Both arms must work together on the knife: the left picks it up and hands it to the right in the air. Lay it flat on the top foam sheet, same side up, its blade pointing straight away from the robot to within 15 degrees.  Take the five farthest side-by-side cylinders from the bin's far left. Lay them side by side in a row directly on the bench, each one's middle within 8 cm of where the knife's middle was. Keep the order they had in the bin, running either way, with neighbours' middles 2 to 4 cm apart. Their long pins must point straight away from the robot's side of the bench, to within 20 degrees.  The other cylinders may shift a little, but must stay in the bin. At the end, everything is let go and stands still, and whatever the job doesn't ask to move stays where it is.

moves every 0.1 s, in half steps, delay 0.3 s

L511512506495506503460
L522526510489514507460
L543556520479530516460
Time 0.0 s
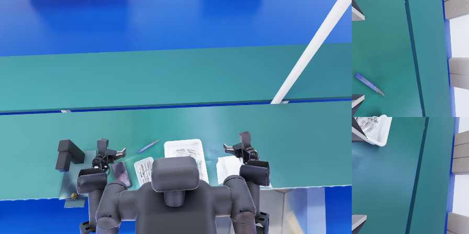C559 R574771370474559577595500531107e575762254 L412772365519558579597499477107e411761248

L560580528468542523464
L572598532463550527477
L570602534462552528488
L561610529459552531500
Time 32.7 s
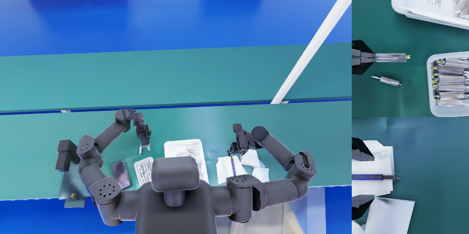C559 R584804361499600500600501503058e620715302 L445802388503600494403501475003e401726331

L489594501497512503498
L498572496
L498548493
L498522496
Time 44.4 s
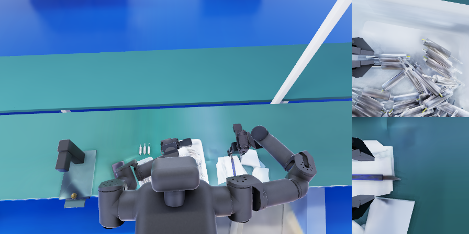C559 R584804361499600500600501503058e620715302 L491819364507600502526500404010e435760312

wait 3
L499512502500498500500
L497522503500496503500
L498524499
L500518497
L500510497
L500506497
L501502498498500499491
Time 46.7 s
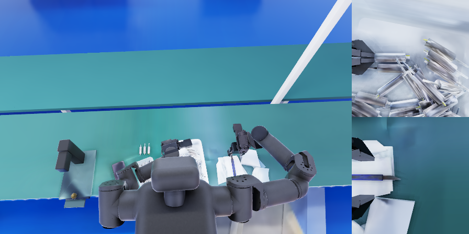C559 R584804361499600500600501503058e620715302 L491823365506600501528499404003e436761311

L494438513516510503498
L497410510526520506498
L489406514526544503498
L478414521522566502498
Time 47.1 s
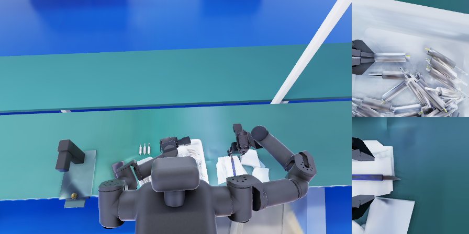C559 R584804361499600500600501503058e620715302 L488817368505600506526505404003e431759314

L452446533510576500498
L440472542501580498498
L423486554496580502498
L421490557492580507498
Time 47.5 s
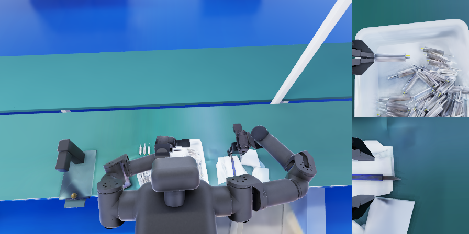C559 R584804361499600500600501503058e620715302 L485802371510598515482517403003e416752317

L417492561491582511498e460418550
L413492563491584511498e487420561
L415500560493586515498
L419512555495590516498e547442572
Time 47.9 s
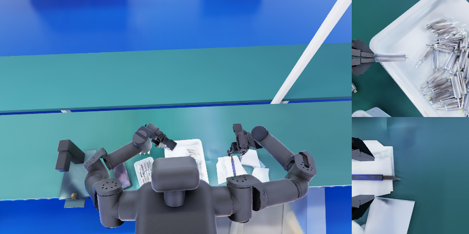C559 R584804361499600500600501503058e620715302 L471801379513599502431510429003e403741321

L439544543496582512498e573460569
L452572533498570509498e592472561
L470594515498542506498
L486596504496516505498
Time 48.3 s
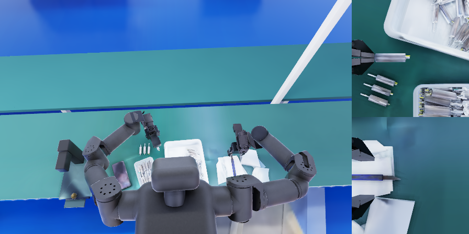C559 R584804361499600500600501503058e620715302 L459805388504600495403502476003e408731332

L496570499499506502498
L498542499
L498520499
L500508497
